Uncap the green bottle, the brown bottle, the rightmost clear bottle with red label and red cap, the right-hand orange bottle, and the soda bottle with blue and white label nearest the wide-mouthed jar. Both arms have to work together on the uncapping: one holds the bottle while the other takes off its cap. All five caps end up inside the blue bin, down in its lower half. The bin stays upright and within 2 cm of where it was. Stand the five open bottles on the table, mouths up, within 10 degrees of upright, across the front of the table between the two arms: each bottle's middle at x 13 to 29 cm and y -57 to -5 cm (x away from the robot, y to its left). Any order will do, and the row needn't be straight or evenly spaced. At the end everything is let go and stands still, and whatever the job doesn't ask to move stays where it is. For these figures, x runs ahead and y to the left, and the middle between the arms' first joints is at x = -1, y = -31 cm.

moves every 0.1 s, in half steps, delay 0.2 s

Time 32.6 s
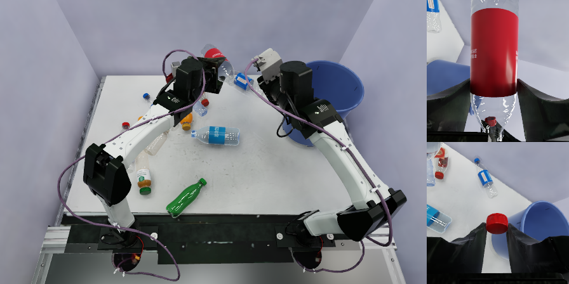C560 R548646396487543590583455533029 L503647411538526589499404528062

R648538529442518490490 L443610411447528510490
R645556522445516496490 L441612401444528504490
R636570517447512499490 L440608393441528500490
R618598505444502504490 L439606386436528493490
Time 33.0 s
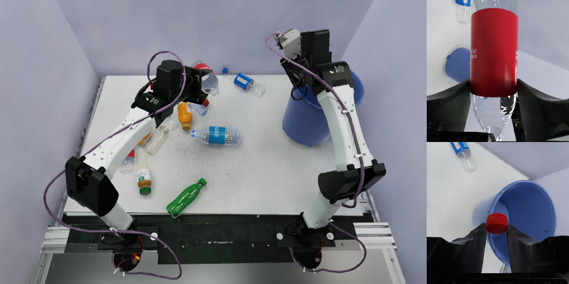C560 R573649407505564577585457531029 L492657401545546577507412548062

R607614497444496506490 L440610379430526490490
R591626487448496516490 L441616371417522484490
R578632481451498525490 L442616363406518481490
R561634473463502536490 L447616358391510473490
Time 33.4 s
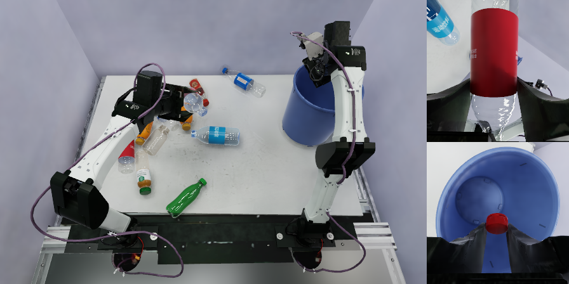C560 R594667412509582557587466535029 L479669388551562559508428569062

R548646469470506543490 L451614354380504469490
R529654460471500537490 L467608367386500468490
R515632465479494525490 L479604384396496468490
R501602482487482510490 L496600414420498475490
